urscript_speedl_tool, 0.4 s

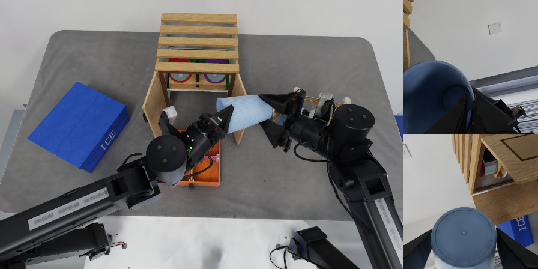R 139 505 285, -71 28 65, 6 94 -34, 62. L 59 465 257, 65 8 75, 25 -96 -12, 6. Camera 855, 1 92 40, 100 -1 0

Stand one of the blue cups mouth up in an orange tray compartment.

speedl(in_tool([0.002, 0.003, 0.001, -0.02, -0.01, -0.04]), a=5) # right
rq_move(43) # right
speedl(in_tool([-0.001, 0.004, 0.000, -0.02, 0.00, -0.06]), a=5) # left
rq_move(255) # left
